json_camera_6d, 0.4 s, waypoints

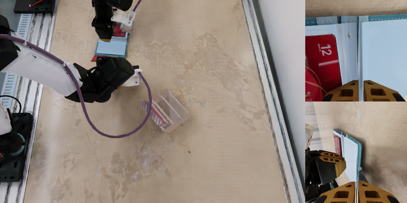R -125 -123 848, 6 -54 84, -6 84 54, 0. L -158 -219 929, -3 66 75, -8 75 -66, 0. Camera 753, 1 -44 -90
{"right": {"position": [-0.125, -0.123, 0.848], "rotation": [0.997, 0.081, -0.016, -0.060, 0.840, 0.539], "gripper": 0.000}, "left": {"position": [-0.158, -0.219, 0.929], "rotation": [0.996, 0.077, -0.034, -0.081, 0.747, -0.660], "gripper": 0.000}}

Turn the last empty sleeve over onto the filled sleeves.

{"right": {"position": [-0.125, -0.123, 0.848], "rotation": [0.997, 0.082, -0.015, -0.061, 0.841, 0.538], "gripper": 0.000}, "left": {"position": [-0.159, -0.218, 0.934], "rotation": [0.996, 0.081, -0.022, -0.076, 0.752, -0.655], "gripper": 0.000}}
